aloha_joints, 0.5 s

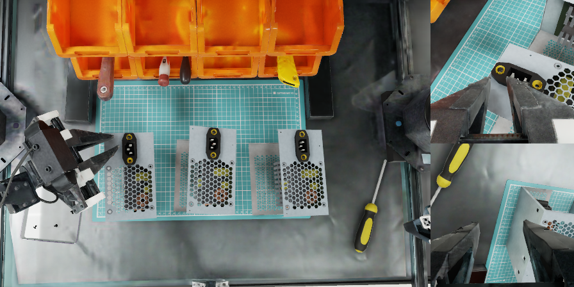R joints 66 -34 38 -16 70 -37, -193 -319 232, -15 34 -93, -25 90 37, 39. L joints -42 -17 48 63 61 -102, -59 161 185, 45 -66 -60, -87 -48 -11, 14. Camera -161 1 806, 16 -2 -99, -2 -100 2
[-0.731, -0.294, 0.839, 1.101, 1.068, -1.781, 0.24, 1.143, -0.598, 0.668, -0.283, 1.221, -0.641, 0.70]

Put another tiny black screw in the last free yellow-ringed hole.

[-0.741, -0.306, 0.829, 1.091, 1.079, -1.771, 0.23, 1.143, -0.598, 0.668, -0.283, 1.221, -0.641, 0.70]
